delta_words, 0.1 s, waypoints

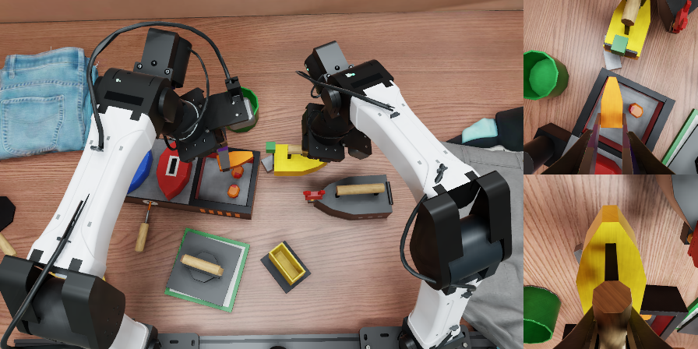R 88 775 336, -26 97 -1, -1 -1 -100, 17. L -72 681 316, 42 89 17, 28 5 -96, 23. Camera 893, 0 94 34, 100 0 0

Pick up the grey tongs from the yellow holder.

R right 0 tipaway 0 close 17 L right 10 down 5 away 2 cw 8 tipright 2 close 11
